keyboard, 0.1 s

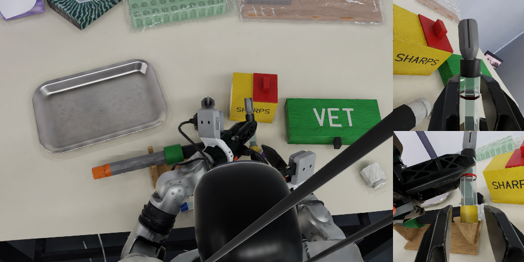R 129 790 391, -52 2 85, 78 41 47, 30. L 109 768 440, 66 17 73, 62 -67 -41, 18. Camera 908, 0 87 48, 100 0 0

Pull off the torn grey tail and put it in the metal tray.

R> a1 w1 L> x18
